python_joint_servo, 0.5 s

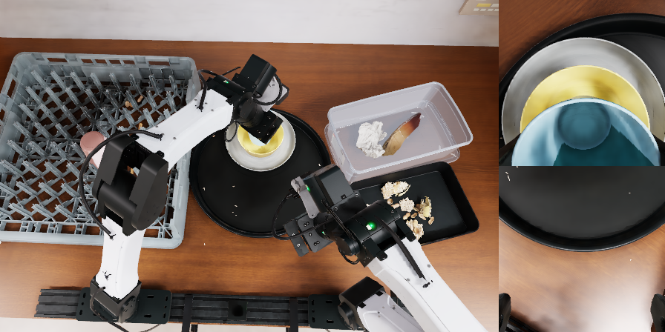R joints 33 52 47 -64 1 2, 164 -146 160, 30 19 -93, 53 -85 0, 93. L joints -33 122 100 -44 2 6, 423 -39 108, 31 -27 -91, -64 -77 1, 75. Camera -47 -32 912, 40 2 -92, 3 -100 -1
right.servo_j([0.573, 0.903, 0.821, -1.120, 0.010, 0.027])
right.gripper.move(0.093)
left.servo_j([-0.573, 2.137, 1.753, -0.760, 0.036, 0.102])
left.gripper.move(0.075)

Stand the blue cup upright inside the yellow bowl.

right.gripper.move(0.094)
left.servo_j([-0.572, 2.159, 1.686, -0.683, 0.036, 0.102])
left.gripper.move(0.094)
